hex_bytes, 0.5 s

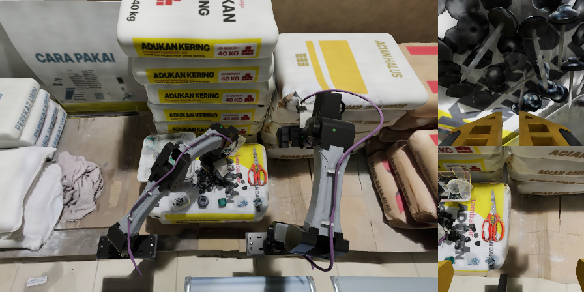R 263 654 392, 0 88 47, 100 -2 3, 93. L -28 995 445, -23 97 -8, -68 -22 -69, 8. Camera 1036, 2 88 48, 100 -2 0

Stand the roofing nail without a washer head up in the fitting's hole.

8008008008008008000008047FF806800800800E71
